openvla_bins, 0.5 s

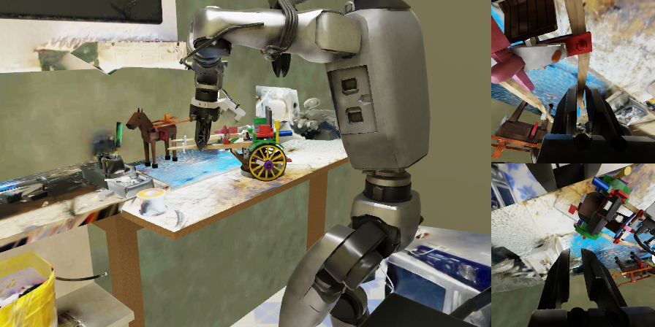R 85 -220 963, 3 96 28, -84 18 -51, 14. L -99 -40 896, -13 94 31, -11 30 -95, 10. Camera 302, 0 -96 -29

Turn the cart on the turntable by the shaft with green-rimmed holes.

128 128 128 128 128 128 43 137 133 111 129 95 111 33
